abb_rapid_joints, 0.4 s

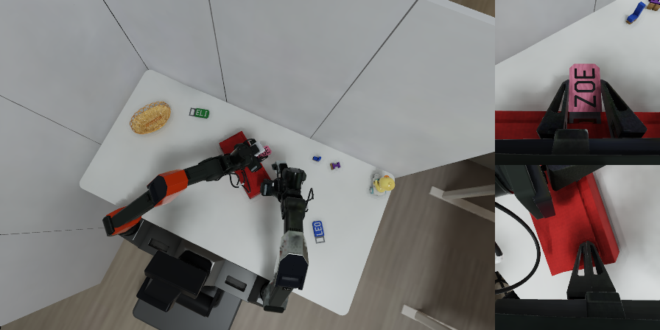R joints 17 116 -87 33 28 -1, 390 -133 82, 24 57 -79, 48 -77 -41, 0. L joints -41 145 -127 17 6 -2, 490 -78 78, 66 -47 -59, -59 -81 -1, 37. Camera 224 -130 1103, 19 8 -98, 41 -91 0
T_ROB_R: MoveAbsJ [17.4,115.5,-87.4,32.9,28.2,-1.5], vmax, fine, tool0;
T_ROB_R: g_MoveTo 0.0;
T_ROB_L: MoveAbsJ [-41.5,144.8,-126.8,16.7,6.2,-1.6], vmax, fine, tool0;
T_ROB_L: g_MoveTo 36.9;

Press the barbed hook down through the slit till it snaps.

T_ROB_R: MoveAbsJ [17.3,115.7,-86.5,32.2,28.1,-1.6], vmax, fine, tool0;
T_ROB_L: MoveAbsJ [-41.6,145.2,-127.8,18.3,6.4,-1.4], vmax, fine, tool0;
T_ROB_L: g_MoveTo 48.4;
